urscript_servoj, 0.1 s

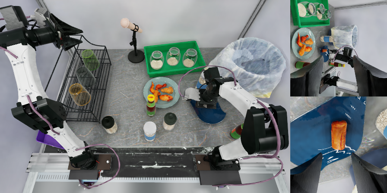R joints 7 88 56 -47 -2 -78, 294 -297 76, 20 6 -98, 98 -8 19, 50. L joints 21 107 128 -60 61 -39, 422 301 419, 67 -68 -30, 1 -39 92, 48. Camera -115 15 860, 50 3 -87, 1 -100 -3
servoj([0.1198, 1.5362, 0.9842, -0.8183, -0.0415, -1.3664]) # right
rq_move(110) # right
servoj([0.3686, 1.8616, 2.2254, -1.0463, 1.0683, -0.6817]) # left
rq_move(115) # left

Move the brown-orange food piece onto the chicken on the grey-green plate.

servoj([0.1143, 1.5698, 0.9143, -0.6920, -0.0351, -1.3930]) # right
rq_move(108) # right
